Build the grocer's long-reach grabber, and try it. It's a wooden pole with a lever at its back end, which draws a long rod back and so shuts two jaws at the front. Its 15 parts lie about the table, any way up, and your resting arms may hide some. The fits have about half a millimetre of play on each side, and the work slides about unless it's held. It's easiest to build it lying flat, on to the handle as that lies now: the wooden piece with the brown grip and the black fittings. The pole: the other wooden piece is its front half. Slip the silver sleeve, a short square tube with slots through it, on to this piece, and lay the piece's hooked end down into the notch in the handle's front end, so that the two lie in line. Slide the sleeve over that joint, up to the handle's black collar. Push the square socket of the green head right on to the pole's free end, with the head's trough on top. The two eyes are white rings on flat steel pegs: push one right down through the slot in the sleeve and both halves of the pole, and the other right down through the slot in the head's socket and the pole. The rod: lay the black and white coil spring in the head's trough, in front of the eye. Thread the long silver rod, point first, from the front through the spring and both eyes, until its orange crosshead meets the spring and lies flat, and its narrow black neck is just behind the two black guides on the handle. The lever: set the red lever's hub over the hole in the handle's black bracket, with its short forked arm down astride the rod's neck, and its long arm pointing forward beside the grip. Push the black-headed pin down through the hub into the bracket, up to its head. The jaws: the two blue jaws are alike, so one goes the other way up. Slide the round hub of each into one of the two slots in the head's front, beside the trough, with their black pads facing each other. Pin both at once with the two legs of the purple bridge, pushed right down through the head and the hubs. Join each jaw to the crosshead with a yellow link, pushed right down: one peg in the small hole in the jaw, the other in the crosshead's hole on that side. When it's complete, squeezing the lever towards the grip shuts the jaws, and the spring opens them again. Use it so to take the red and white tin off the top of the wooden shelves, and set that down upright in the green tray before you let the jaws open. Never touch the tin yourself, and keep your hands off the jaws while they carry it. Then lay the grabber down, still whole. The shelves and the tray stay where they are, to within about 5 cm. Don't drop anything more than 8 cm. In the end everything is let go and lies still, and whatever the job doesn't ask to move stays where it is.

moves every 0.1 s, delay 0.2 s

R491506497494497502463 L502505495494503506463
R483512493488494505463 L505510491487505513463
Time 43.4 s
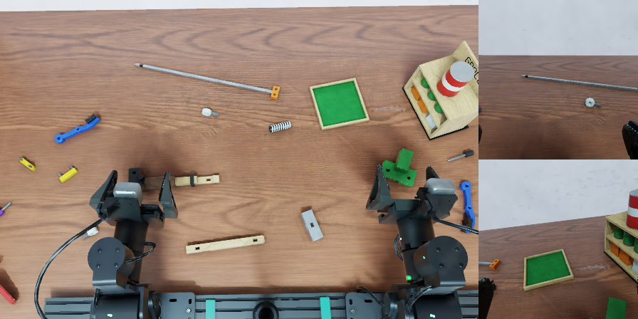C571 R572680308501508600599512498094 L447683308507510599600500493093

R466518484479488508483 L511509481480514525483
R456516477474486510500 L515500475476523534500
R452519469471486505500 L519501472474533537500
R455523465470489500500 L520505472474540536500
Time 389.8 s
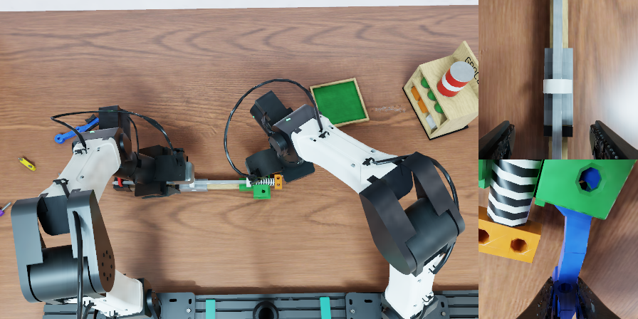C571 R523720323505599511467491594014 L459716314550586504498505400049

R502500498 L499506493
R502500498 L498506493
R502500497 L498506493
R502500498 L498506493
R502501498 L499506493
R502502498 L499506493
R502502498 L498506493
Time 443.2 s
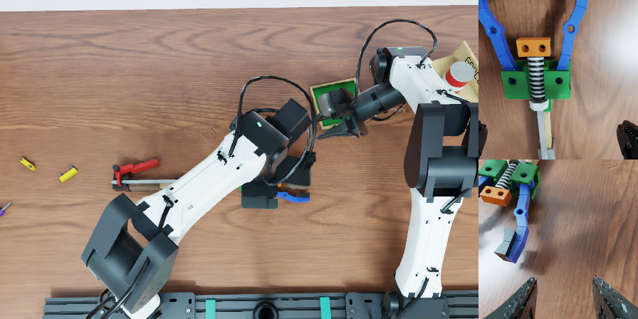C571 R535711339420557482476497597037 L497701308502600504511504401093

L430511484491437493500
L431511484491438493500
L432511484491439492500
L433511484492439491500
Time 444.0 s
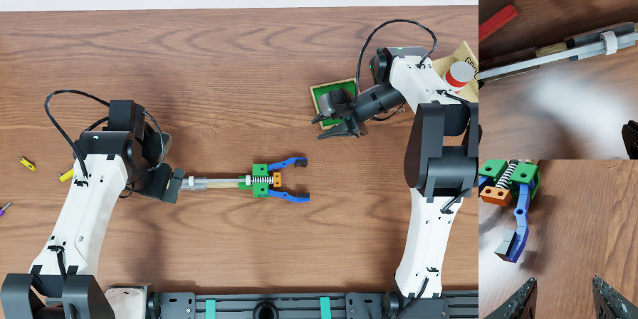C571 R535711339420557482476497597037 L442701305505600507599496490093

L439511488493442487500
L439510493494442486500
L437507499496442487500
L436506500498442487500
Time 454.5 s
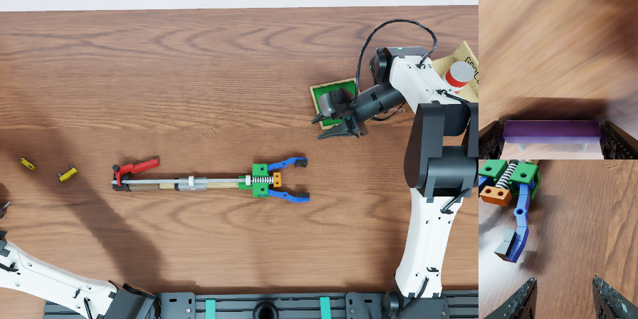C571 R535712339420557483476495597038 L350726302515597520423499563061

R500460483497525502500 L489452505504500507490
R500467489495519503500 L495441506506504509490
R499480493492512503500 L500435508508508512490
R500493497493507502500 L524441510514523514490
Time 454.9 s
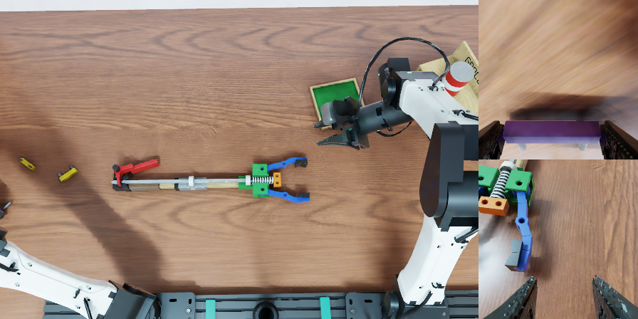C571 R535705334418558501495492600038 L351722301517597519423501563061

R500496498496504501500 L549455509517536513490
R500495499498503501500 L570469513521549513490
R500494499 L578475518524556514490
R500494499 L581476518527560514490
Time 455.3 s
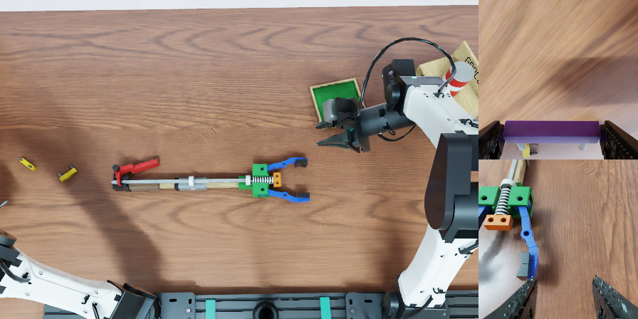C571 R535705334418557501500498600038 L363711301512596527442485580061

R500494500 L581475519529561515490
R500494500 L581476519531561516490
R500494500 L581476519533561516490
R500494500 L582477518535560516490
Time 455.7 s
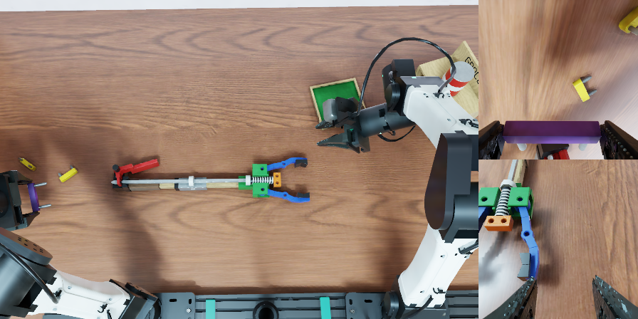C571 R535705334418557501500499600038 L389708302523589539495461592061

R500494500 L581478518537560516490
R500494500 L583478518538559515490
R500494500 L583478517539558513490
R500494500 L583478516541556511490
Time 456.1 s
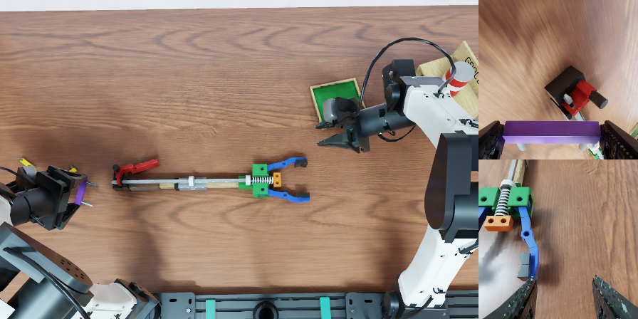C571 R535705333418557501501499600038 L416706305539580545549440564061

R500494500 L583478514542555510490
R500494500 L585478513543553507490
R500494500 L586477511543552505490
R500494500 L586477508543551502490
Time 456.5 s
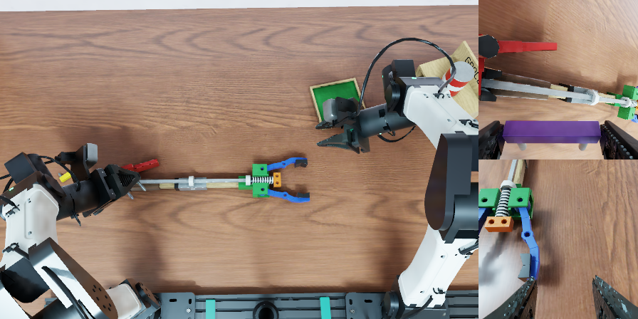C571 R535705333418557501501500600038 L442705309557569543576435503061

R500495501 L586477506543550499490
R501497501 L586478504542548496490
R501497500 L587479501541548494490
R500497500 L586483497538546492490
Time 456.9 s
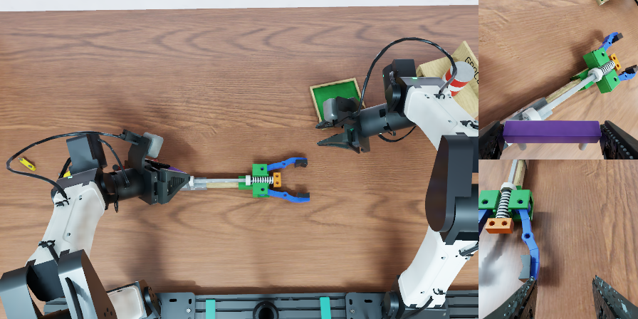C571 R535704333418557502501499600038 L469701315576556534562453437061

R500497500 L585485495537546491490
R500497500 L574489494533541490490
R500497500 L564489498531536489490
R500497500 L542492502524525490490
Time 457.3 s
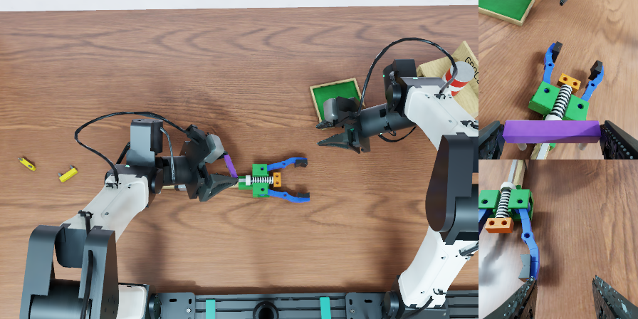C571 R535704333418557502501499600038 L496702314590543511522481404061

R500497500 L525498501517516491490
R500497500 L512497501511510493490
R500498500 L508496498506507494490
L507491497505506495490
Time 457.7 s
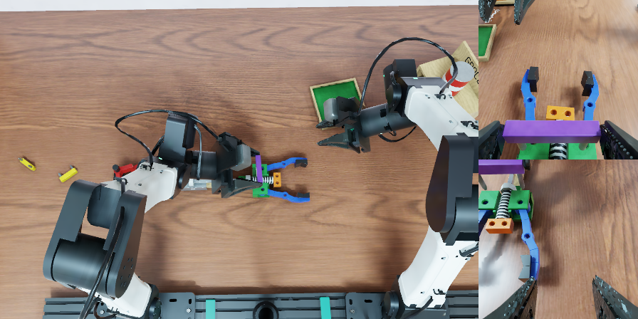C571 R535703333418557502502498600038 L505705316593537503504497400061

L507489496504506495490
L506489496504506496490
L506489496504505496490
L506489496504505496490
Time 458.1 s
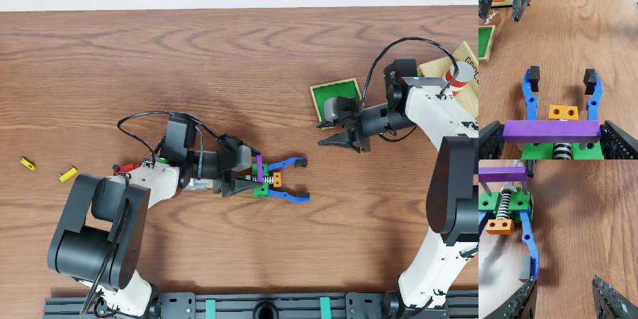C571 R535703333417556502502498600038 L506706316593537502503498400061

L506489497503505496490
L506489497503505496490
L506489497503505496490
L506489497503505496490
L506489497503505496490
L506489497503505496490
L506489497503505495490
L505489498503504496490
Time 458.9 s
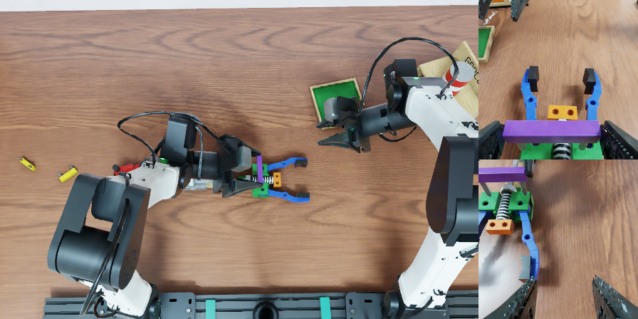C571 R535703333417556502502498600038 L506706316593536501502499400061

L504491500503503497490
L503492501503502498490
L503492502503502498490
L503492502503502498490
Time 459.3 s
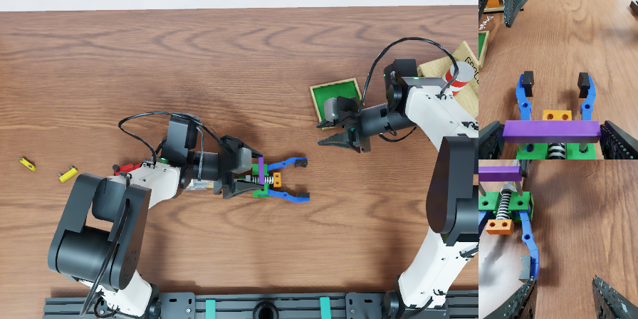C571 R535703333417556502502498600038 L506705315594535500500499400061

L503492502503502498490
L503492502502501498490
L503492502502501498490
L503493502502501498490
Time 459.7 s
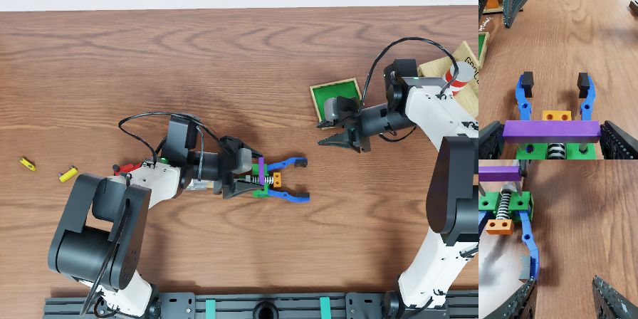C571 R535703333417556502502498600038 L507705315594534499499500400061

L503493502502501498490
L502493502502501498490
L502493502
L502493502
L502495501
L503496500501502499490
L503499499
L503502499
L503502499502503499490
L502502499502503499490
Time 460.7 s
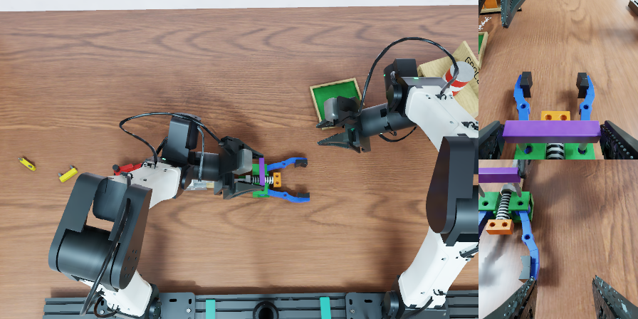C571 R535703333417556502502498600038 L507706314594535499499499400061

L502501499502503499490
L502498500502502499490
L503496501
L503495501
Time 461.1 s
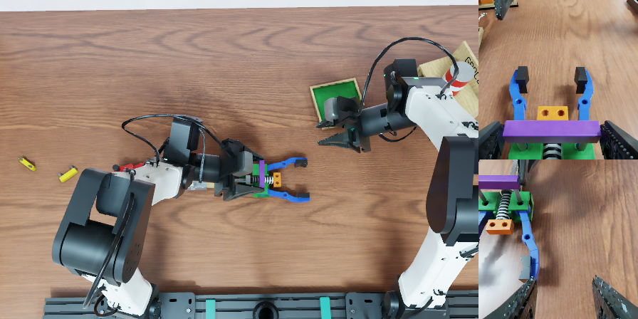C571 R535703333417556502502498600038 L507708314594535497498499400061

L502495501
L502495501
L502495501
L502495501
L502495501
L502495501
L502495501
L502496502
L501496502
L501496502
L501496503
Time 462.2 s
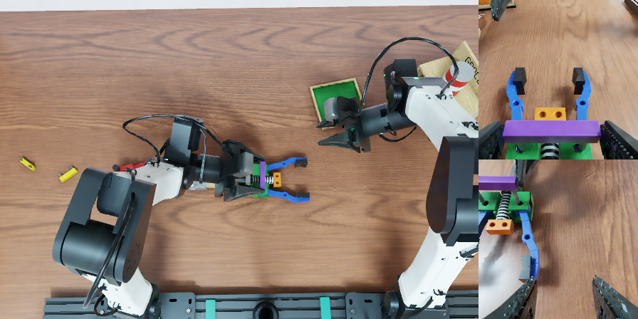C571 R535703333417556502502498600038 L507708313594535497497499400061

L501497503
L501497503
L501497503
L501496503
L501497503
L501497503
L501497502
L501497502
L500497502
L500497502
L500497503
L500495504
L500493506502500499490
L500494505
L499496504
L499497503
L499497503
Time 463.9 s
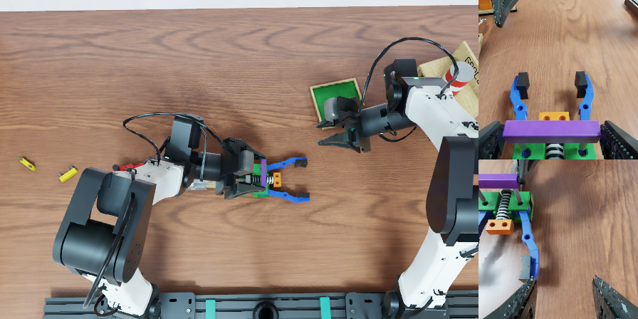C571 R535703333417556502502498600038 L508706314594534497496501400061

L499499501
L499501499499500500490
L499502499
L499501499
L499502499
L499502499
L499502499
L499502499
L499502499
L499502499
L499502499
L499502499
L499502499
L499502499
L499502499
L499502499
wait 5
L499501499499499501490
L498502499
L498502500
L498502500
L499502499
hold
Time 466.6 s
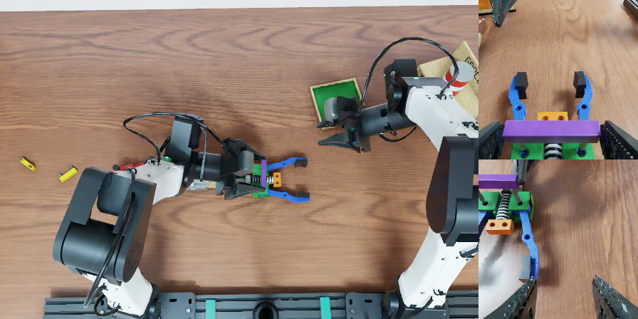C571 R535703333417556502502498600038 L508707314594534496496500400061

hold
hold
hold
hold
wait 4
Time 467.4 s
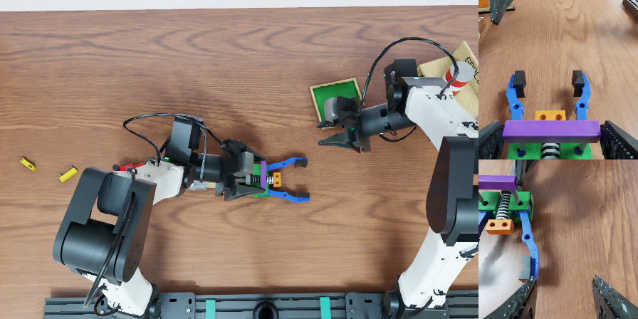C571 R535703333417556502502498600038 L507707313594534496496499400061

L500500502
hold
L500499502501499501490
L499499502
L499499503
L500498502
L500498502
L500498502
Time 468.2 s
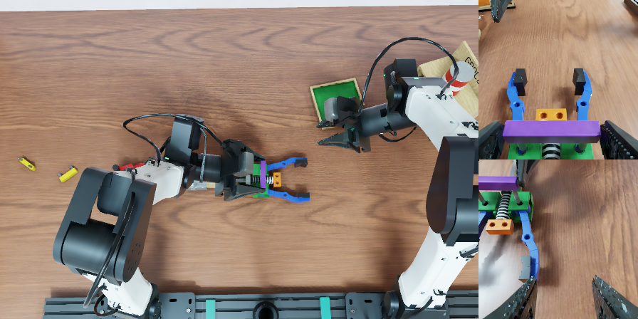C571 R535703333417556502502498600038 L507708313594535496497499400061

L500498502
L500498502
L500498502
L500498502
L500498502
L500498501
L500498501
L500497502
L500497502
L500497502
L500497502
L501497502
L500497502
L500497502
L500497502
L500497502
L500497502
L501497502
L501497502
L500497502
L500497502
L501497502
L501497502
L500497502502500500490
L500497502
L500497502503500500490
L500497502
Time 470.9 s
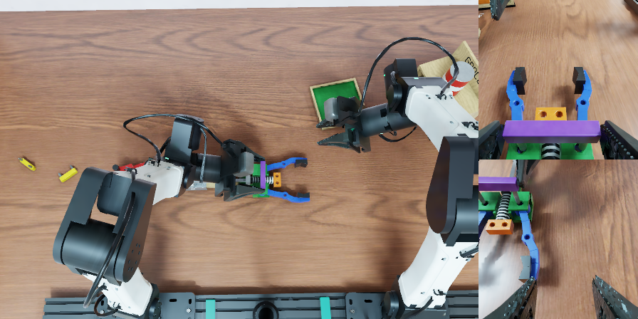C571 R535703333417556502502498600038 L507708313593536496496500400061

L500497502
L501496502
L501496502
L501496501
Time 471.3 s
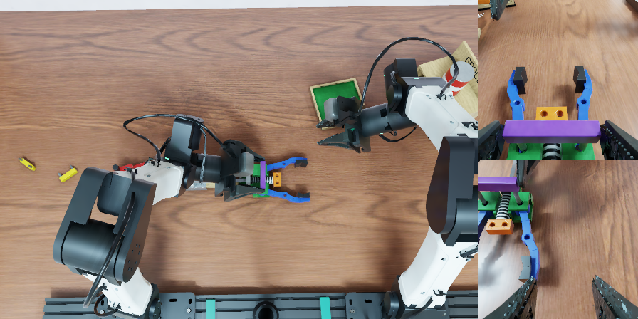C571 R535703333417556502502498600038 L507708314593536497496501400061

L501496501
L501496501
L501497501
L501497501
L501497501
L500498501
L500498501
L501497501
L501498501
L501497501
L500498501
L500498501
L501497501
L501497501
L500497501
L500498501
L501498501
L500498501
L500498501
L501498501
L501498501
L500499500501500500507
L500500500
L500503500499500500500
L500505499
L500508499498500501500
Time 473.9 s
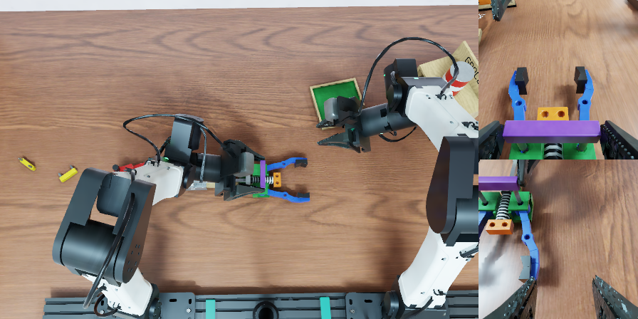C571 R535703333417556502502498600038 L507708314593536497496501400062

L500511498497500501500
L500514498497500502500
L500517498497501502500
L500515498
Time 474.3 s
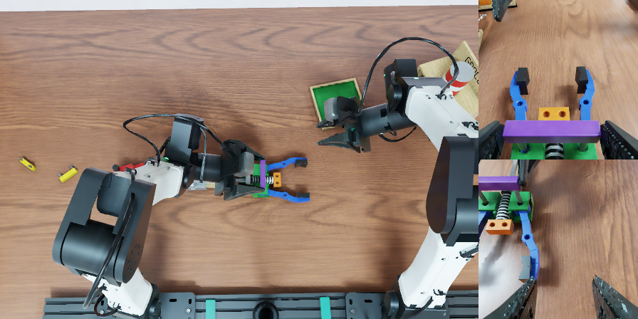C571 R535703333417556502502498600038 L507708314593536497497501400062

L501515499499501501500
L501515499500501501500
L501514499
L501513498
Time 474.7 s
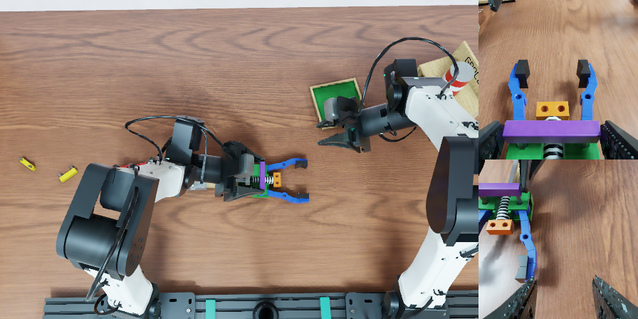C571 R535703333417556502502498600038 L507711314593537497496501400062

L501512498
L500512498
L500511498
L500510497
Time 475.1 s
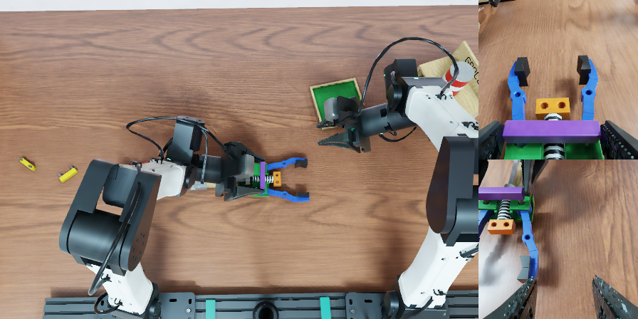C571 R535703333417556502502498600038 L507712314593537497496502400062

L500509497
L500509498
L500509497
L500509497
L500509497
L500509498
L500509497
L500508498
L500507498
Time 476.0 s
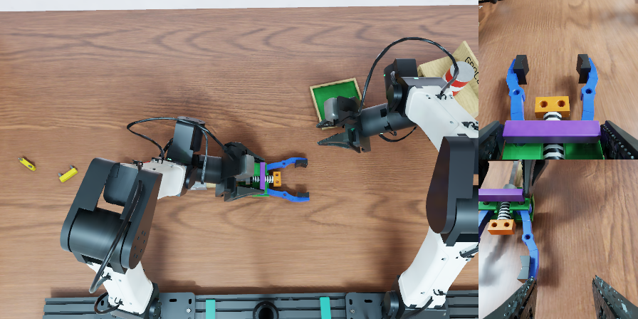C571 R535703333417556502502498600038 L507713314593537497496502400062

L500507498
L500507498
L500507498
L500507498
L499507498
L499506498
L500505498
L500505498
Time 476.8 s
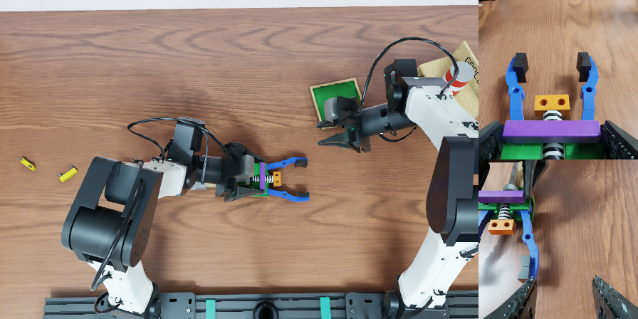C571 R535703333417556502502498600038 L507713314593537497496502400062

L500505498
L499505498
L499505498
L500505498
L500505498
L499506498
L499508498
L500509498
L500510498
L499509498
L499507497
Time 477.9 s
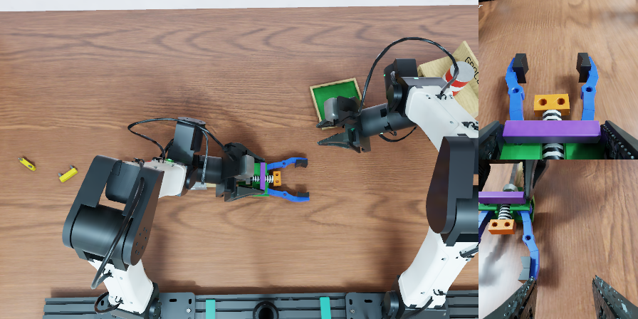C571 R535703333417556502502498600038 L507714314593537497496502400062

L499506497
L499506497
L499506497
L499506497
L499506497
L499506497
L499506497
L499506498
L499506498
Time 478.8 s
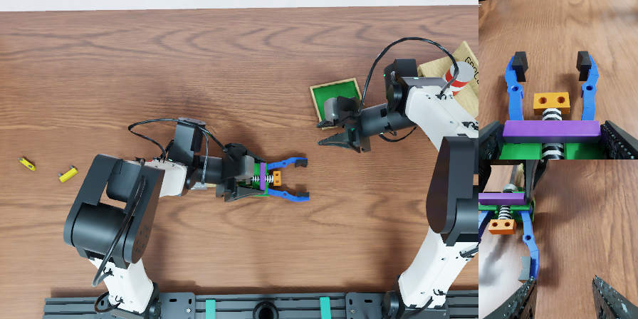C571 R535703333417556502502498600038 L507714314593536497496502400062

L499506498
L499506498
L499506498
L499506498499500502520
L499506498499500502520
L499505498499500502511
L500500498
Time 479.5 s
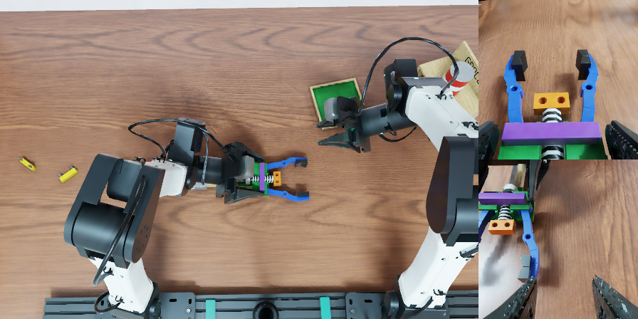C571 R535703333417556502502498600038 L507715314593538497496502400080

L500498498
L501498498
L500488503502500498500
L499479508504500496500
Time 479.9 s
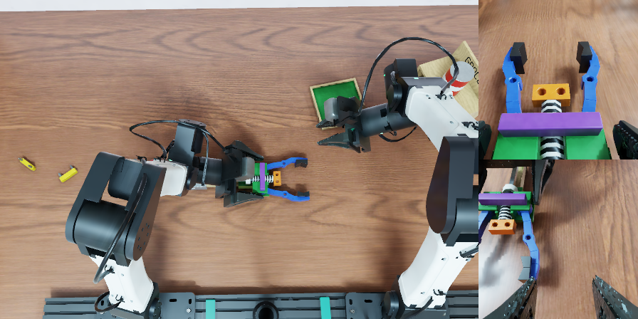C571 R535703333417556502502498600038 L507716314592539497496502400081

L494470509504500496500
L490461510505500495500
L478453513506497496500
L469451513505495497500
L453455514499486503495
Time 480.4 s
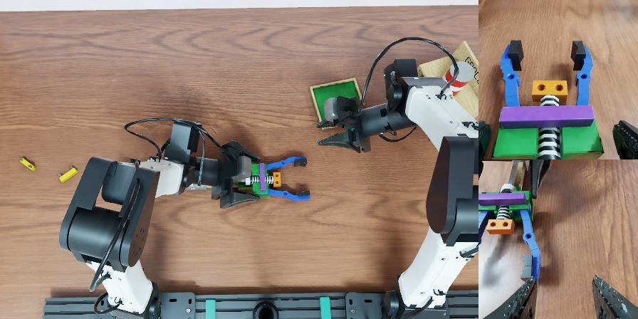C571 R535703333417556502502498600038 L502713314591541497499496400081

L442459517494478509495
L432465519488470515494
L426471521484466518494
L422476520479462519494
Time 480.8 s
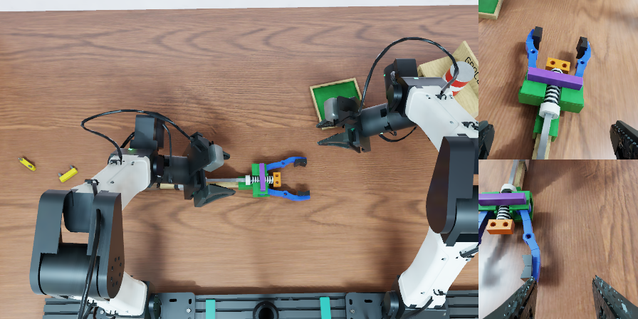C571 R535703333417556502502498600038 L484704314586550509522480404075

L419479519476460519500
L418480517474459519500
L416482515473459518500
L415489513472458518500
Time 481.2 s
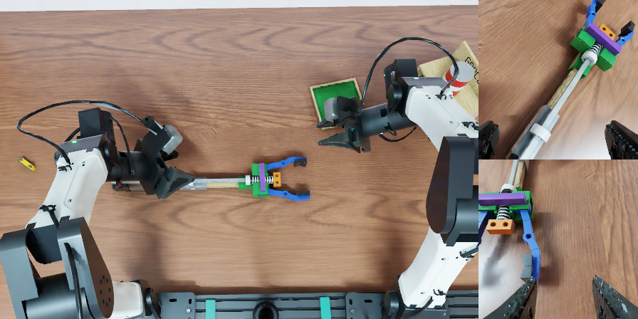C571 R535703333417556502502498600038 L459700317568571522561462431069

L414499511470456517500
L414506508469455516500
L413507506470454517500
L412506505471453518500
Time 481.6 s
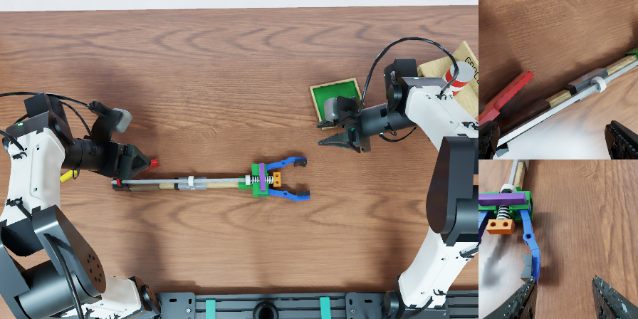C571 R535703333417556502502498600038 L433700320545588519588460476069

L412506504472452519500
L414506503475453520500
L418508501476454520500
L438512499481464516500
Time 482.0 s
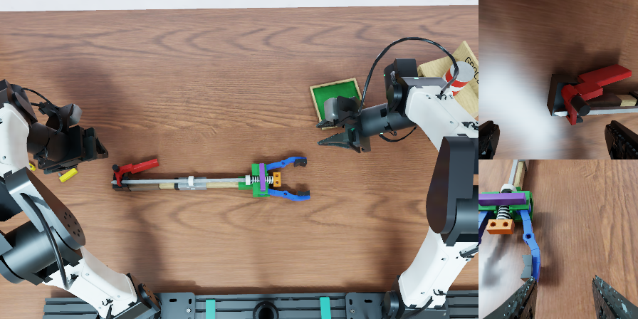C571 R535703333417556502502498600038 L407705321523597504593477528069

L456517498485473512500
L477520496490483507500
L487520497494490504500
L491513499497494503500
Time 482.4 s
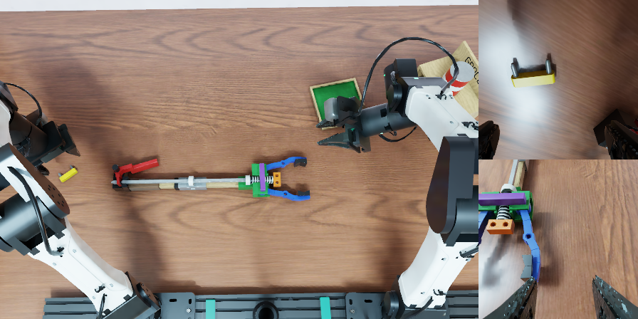C571 R535703333417556502502498600038 L393713320514598489583495555069

L494509498498495502500
L496505497499496501500
L497502496499496501500
L497500496499497501500
